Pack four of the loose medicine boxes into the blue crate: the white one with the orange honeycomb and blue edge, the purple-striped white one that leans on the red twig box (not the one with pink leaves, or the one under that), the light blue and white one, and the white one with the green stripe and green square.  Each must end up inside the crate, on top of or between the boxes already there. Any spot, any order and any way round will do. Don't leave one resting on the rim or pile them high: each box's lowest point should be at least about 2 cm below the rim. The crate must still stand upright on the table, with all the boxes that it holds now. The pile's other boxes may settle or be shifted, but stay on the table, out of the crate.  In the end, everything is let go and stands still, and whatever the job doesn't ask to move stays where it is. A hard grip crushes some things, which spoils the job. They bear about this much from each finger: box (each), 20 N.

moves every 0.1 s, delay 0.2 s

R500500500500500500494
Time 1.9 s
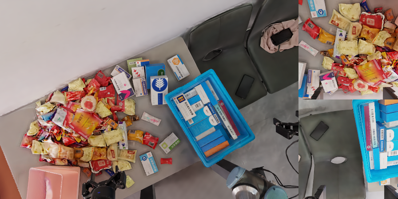C583 R629710261484587547405499470087 L458711210487588545404500472087

R500500500500500500494
R500500500500500500494
hold
hold
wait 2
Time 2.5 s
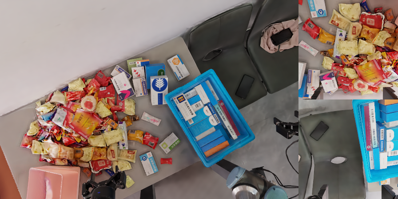C583 R629710261484587547405499470081 L458711210487588545404500472087

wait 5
R496504504
R491508507
R479520518498499499500
R467531527496498498500
R453543539494497497500
R442553547491496496500
R434560553489495495500
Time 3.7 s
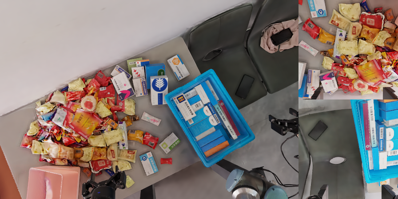C583 R625714264484588545405499470081 L458711210487588545404500472087

R430564556488495494500
R427566558487494493500
R426566559486493493500
R426567559485493492500
R426567559484493492500
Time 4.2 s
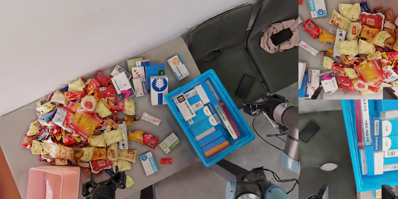C583 R607732280487593534406500465081 L458711210487588545404500472087

R426568559484493492500
R426568559484493492500
R426568558485493493500
R427568558485493493500
R427569558486494494500
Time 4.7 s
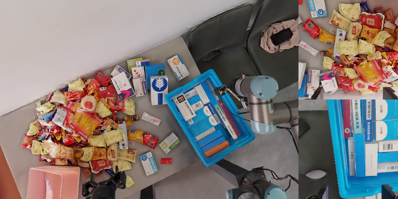C583 R585751298493598517409501458081 L458711210487588545404500472087

R428570558488494494500
R432571555490495495500
R436571552492496496500
R441571547495498497500
R446570544497499498500
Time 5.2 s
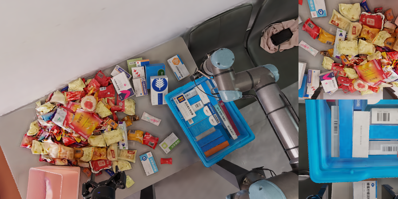C583 R564772316498600503412500452081 L458711210487588545404500472087

R451568539
R455567537
R464556530
R472545523
R481530515
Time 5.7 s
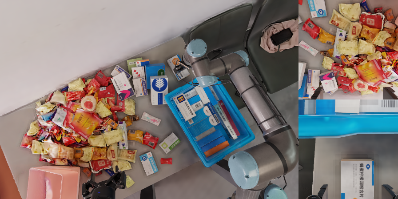C583 R548792329500600500413500451081 L458711210487588545404500472087

R489518509
R494510505
R497505503
R498502502
R499501501
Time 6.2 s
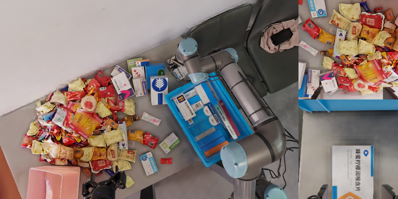C583 R542801333500600500413500451081 L458711210487588545404500472087

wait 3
R501504499
R503509498
R504516497
R504522497
R504523497
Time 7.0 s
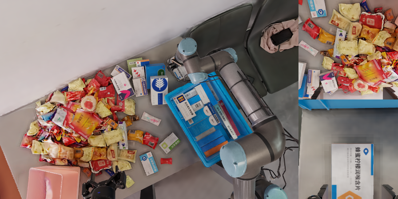C583 R542802334500600500413500451081 L458711210487588545404500472087

R503524498
R503521499
R502518499
R502513500
R502508500
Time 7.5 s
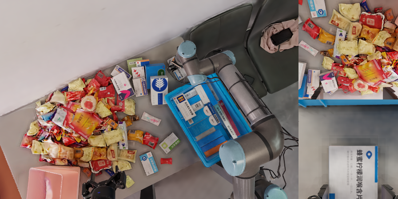C583 R543809333500600500413500451081 L458711210487588545404500472087

R502505500500500500488
R502503500500500500488
R502502500500500500488
R502501500
R502501499500500500495
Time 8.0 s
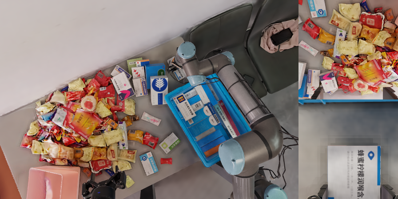C583 R543811333500600500413500451078 L458711210487588545404500472087

R501501499
hold
hold
hold
hold
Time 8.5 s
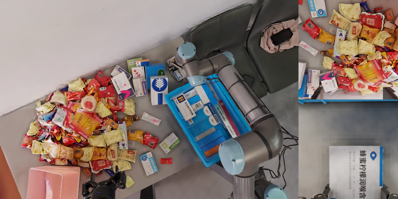C583 R543812333500600500413500451070 L458711210487588545404500472087

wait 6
R501492499
R501485500
R501466500
R500447501500499501500
R501422499500498501500
R503405497500497501500
R508400489500496501500
R514401482500496501500
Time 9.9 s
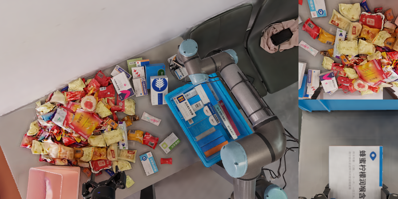C583 R543801333500600500413500450070 L458711210487588545404500472087

R515419479
R515437479
R511458485
R507475489
R504486494
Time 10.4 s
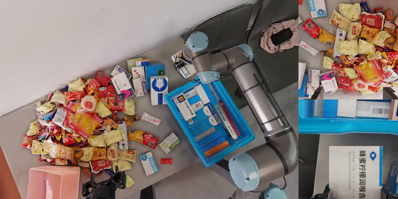C583 R547776329499600499415499447070 L458711210487588545404500472087

R502492497
R501494498
R500496499
R500497499
R500498500
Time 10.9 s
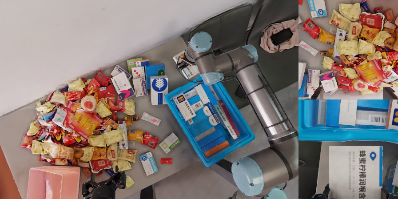C583 R548772327499600499415499447070 L458711210487588545404500472087

hold
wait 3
R504499494
R509498488
R522496470500499500500
R533495455499497501500
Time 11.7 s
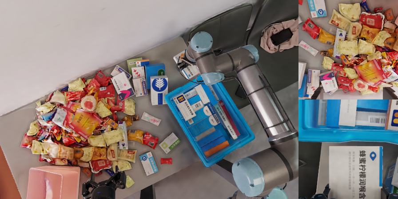C583 R549771326499600499415499447070 L458711210487588545404500472087

R547498436499495502500
R556502422499493502500
R561515415499492503500
R563527412498492503500
R555537424499493502500
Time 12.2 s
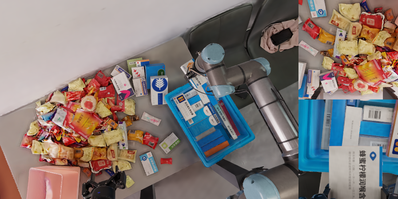C583 R559770312498600499417498444070 L458711210487588545404500472087

R546544436499495502500
R531544456499497501500
R519543472
R510536484
R505530492
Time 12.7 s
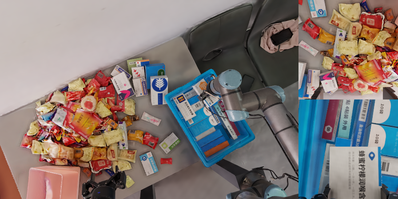C583 R574780291496600497421495439070 L458711210487588545404500472087

R502521496500499500510
R501515498500500500510
R501509498500500500510
R501506499500500500510
R501503499
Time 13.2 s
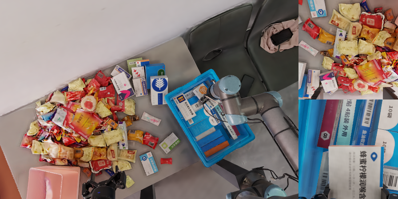C583 R576787288496600497421495438073 L458711210487588545404500472087

R500503499
R500502499
hold
hold
hold
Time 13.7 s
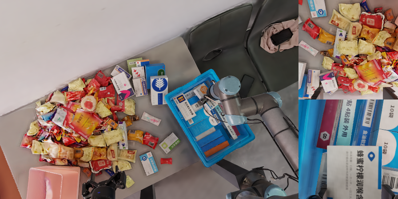C583 R576788288496600498421495438080 L458711210487588545404500472087

hold
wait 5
R500493501 L501504505500500500488
R500487501 L502508511500500500488
R500468501501501500500 L506520526499500500488
R500450501503502501500 L509531540497501499490
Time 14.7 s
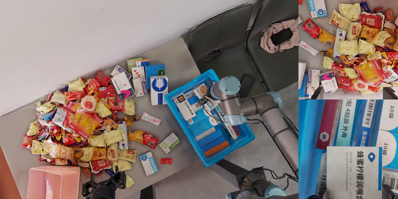C583 R576788288496600497421495438080 L458711210487588545404500472087

R503429500506505503500 L513544557495501499500
R506414498509507504500 L516554570494502499500
R519407491512510506500 L519561579493502498500
R532405485515512507500 L520565584492502498500
R547410477516513507500 L521567587490503498500
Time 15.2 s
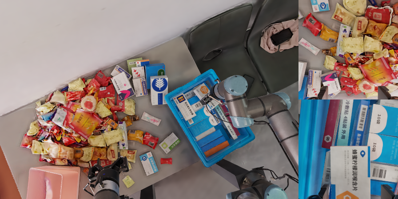C583 R577773288494600501420496441080 L461721223488590542404500472075

R558417470517513507500 L521568588490503498500
R566423466517514507500 L521568589489503498500
R571427463518514508500 L521568589489503498500
R574430462518514508500 L521568589489503497500
R575431461518514508500 L521569589489503497500
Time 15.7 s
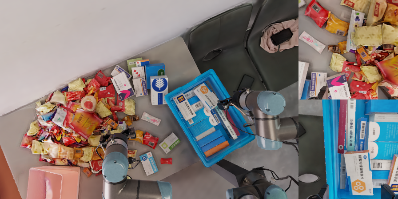C583 R590746281488597519413499451080 L467741249490594533403499475075

R576432460517513507500 L521569589490503497500
R576432460516512506500 L521569589490503498500
R570437462513510505500 L521569589492503498500
R565442465511509504500 L521568589493502498500
R551455472508506503500 L521565585495502499500
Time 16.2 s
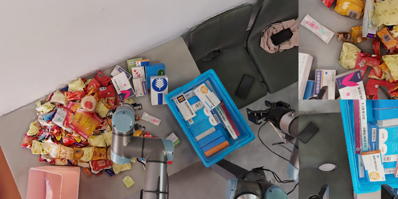C583 R613725270484591538407499464080 L473761275494597522402499478075

R539464478506504502500 L520561582496501499500
R525476486504503501500 L518556576
R515486492 L517552571
R508492496 L514542558
R504496498 L511534546
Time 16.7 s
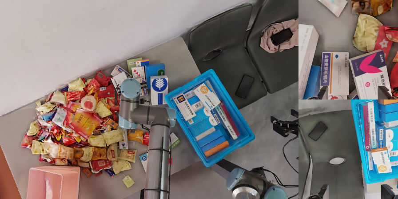C583 R628712262484587546405498470080 L479779300495598517402499480075

R502497499 L508522531
R501498499 L505514519
L503508510
L502504505
L501502503
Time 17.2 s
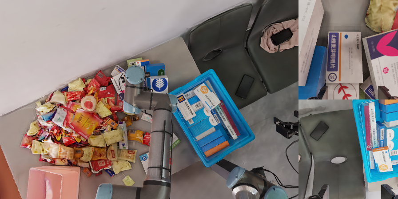C583 R629710261484587547404499470080 L482789313495599517402499480075

L501501502
hold
hold
hold
hold
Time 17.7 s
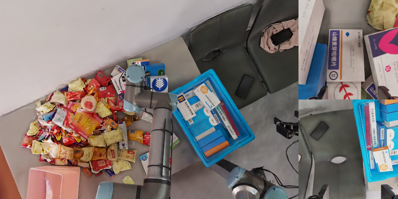C583 R629710261484587547404499471080 L483789314495599517402499480075

hold
L499503501
L498507503
L498510504
L497513506
L496514506
L495514507
L495515507501500499500
L495514506
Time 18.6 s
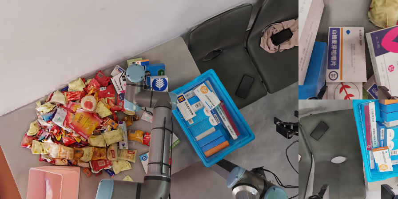C583 R629710261484587547404499470080 L482792316496599517402499480075

L500512506
L504509506
L508507505
L509504504
L509503503
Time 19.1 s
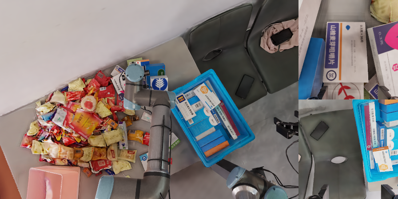C583 R629710261484587547404499470080 L482796317496598517402500480075

L507502500
L505503497
L504505493
L503507490
L503507488
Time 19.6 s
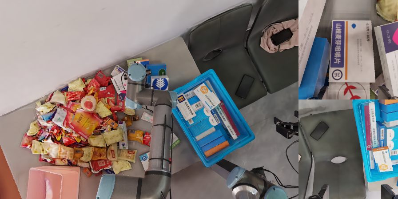C583 R629710261484587547404499470080 L484797318496598517402500480075

L503506487
L503506488
L502505488
L502504488
L502503491
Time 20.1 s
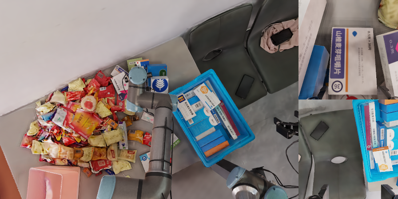C583 R629710261484587547404499470080 L485800315496598517402500480075

L501501494
L501500496500500500488
L500499498500500500488
L500499498500500500488
L500498499
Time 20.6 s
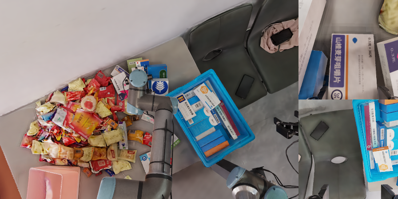C583 R629710261484587547404499470080 L486801313496598517402500480075

hold
hold
hold
hold
hold
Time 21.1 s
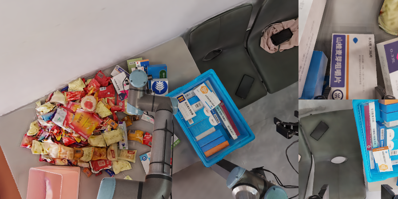C583 R629710261484587547404499470080 L486801312496598517402500480064

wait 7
L500495500500498500500
L500490500500496500500
L500476500500497500500
L500463500
L501451495499498500500
L502443489
L509436475496497498500
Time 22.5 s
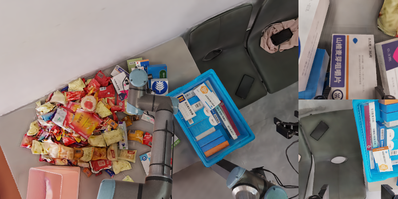C583 R629710261484587547404499470080 L486796312496598517403500477064

L516431463493495497500
L537434454490493496500
L556438449487492495500
L568448450487492495500
L575457453488492496500
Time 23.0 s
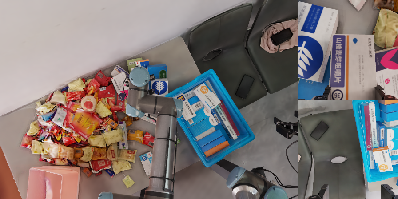C583 R629710261484587547404499470080 L490778304497599511404501473064

L565468462491494497500
L553476471494496498500
L535484481496498499500
L521490488
L511494494
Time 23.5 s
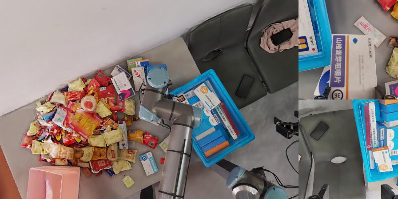C583 R629710261484587547404499470080 L509766292501600500406501467064

L505497497
L502498499
hold
hold
hold
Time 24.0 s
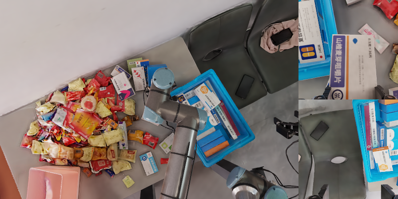C583 R629710261484587547404499470080 L513764290501600499406501466064

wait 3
L505500496
L511499491500499499500
L526498478498498499500
L540497467497497498500
L557496453494496497500
L569495442492495497500
L578499434489494496500
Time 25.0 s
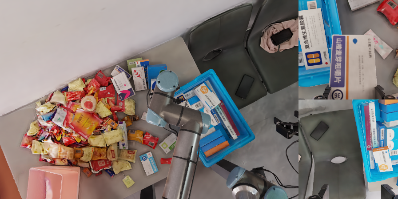C583 R629710261484587547404499470080 L518763286502600498406501465064

L583503430487493496500
L585511428486492495500
L586517427485491495500
L584526428485491495500
L583533429485491495500
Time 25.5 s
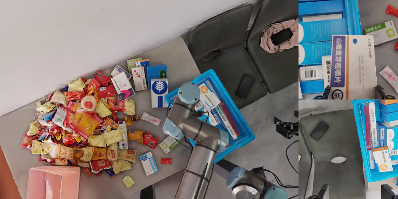C583 R629710261484587547404499470080 L542763267507599487409501459064

L580539431487492495500
L578543434489493496500
L564545445492495497500
L551546456494497498500
L534543470496498499500
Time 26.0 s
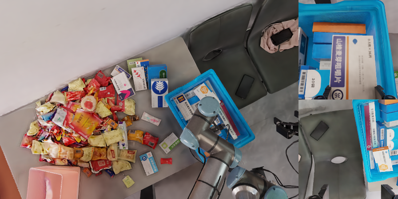C583 R629710261484587547404499470080 L566773246514596474413500451064

L520542481
L510535490
L505530495
L502521497499500500513
L500514498500500500513
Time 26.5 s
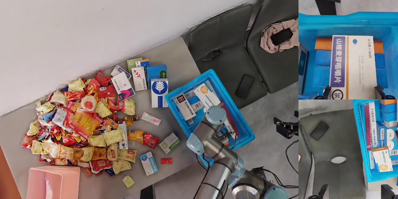C583 R629710261484587547404499470080 L577784237516594471414499449064

L500509499500500500513
L499506499500500500512
L499505499
L499504499
L499503499
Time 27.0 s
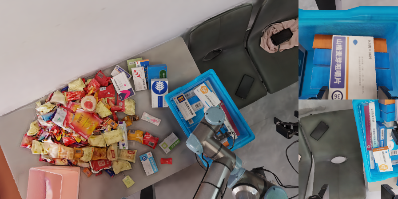C583 R629710261484587547404499470080 L577788237517594471414499449077

L500502499
hold
hold
hold
hold
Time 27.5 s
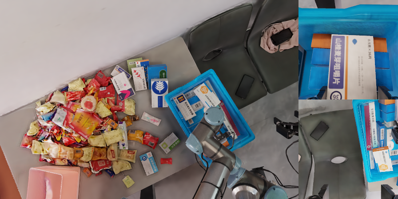C583 R629710261484587547404499470080 L577789236516594471414499449076

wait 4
L499494502
L498488504
L498471505501504500500
L497456505502507500500
L490449502504514499500
L483446498506520499500
L463456490508528498500
L445467483509534498500
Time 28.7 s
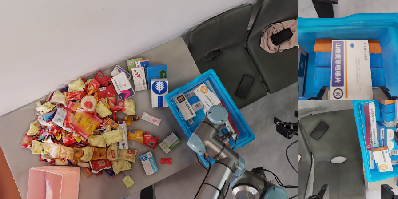C583 R629710261484587547404499470080 L576780237515595471411500454076

L427480477511542498500
L412491472513548498500
L407503471514554498500
L406512470515558497500
L417527475515558497500
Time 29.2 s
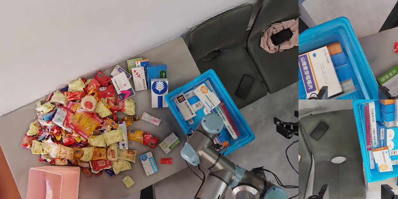C583 R629710261484587547404499470080 L560771232507597477401505490076

L428539479515556497500
L444554485514551498500
L457565490513546498500
L470570494511539499500
L479573497509532499500
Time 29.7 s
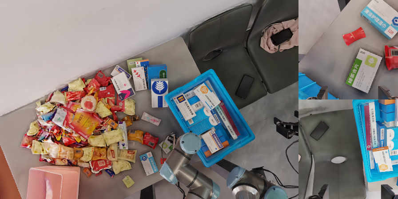C583 R629710261484587547404499470080 L536780225500600490412505547076

L486562499506523499500
L490551499504516499500
L493533499502510500500
L496520499501505500500
L497511500
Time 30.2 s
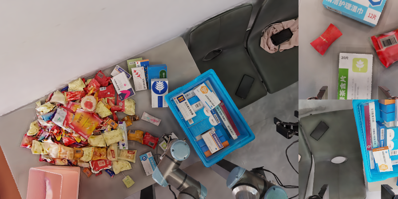C583 R629710261484587547404499470080 L530799225500600499431501573076

L498506500
L498503500
L498502500
hold
hold
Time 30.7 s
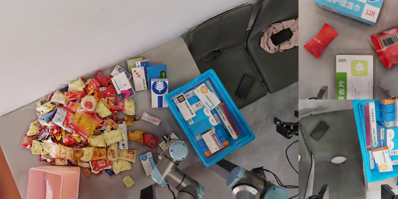C583 R629710261484587547404499470080 L530803224500600500434500575076

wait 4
L500506501
L499513503
L499520503
L499525503
L499524502
L500522501
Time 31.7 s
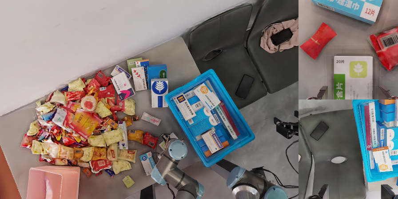C583 R629710261484587547404499470080 L529806225500600500433500575076

L500515500
L500510500
L500505500500500500484
L500503500500500500484
L500501500500500500484
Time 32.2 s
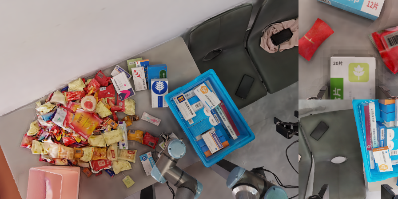C583 R629710261484587547404499470080 L529811225500600500433500575076

hold
hold
hold
hold
hold
